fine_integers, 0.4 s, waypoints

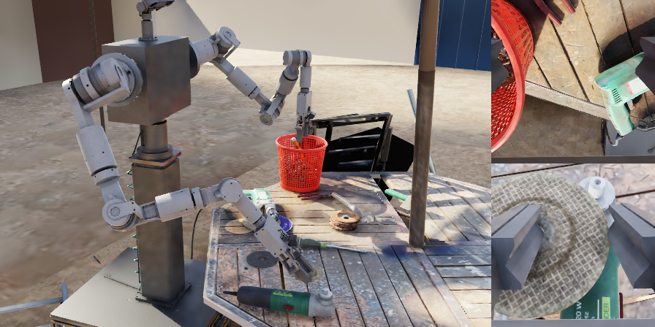R 616 -315 124, 67 11 -74, 17 -99 0, 42. L 398 460 287, -1 -3 -100, -2 -100 3, 74. Camera 901 -1614 948, -32 88 -34, 94 34 0
61625,-31550,12368,-28616,-2422,-11135,4191,39788,45957,28654,31078,-298,-110,7420

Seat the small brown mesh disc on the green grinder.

63977,-33107,12432,-28371,-2519,-11294,4000,39774,45974,28653,31088,-304,-102,7420
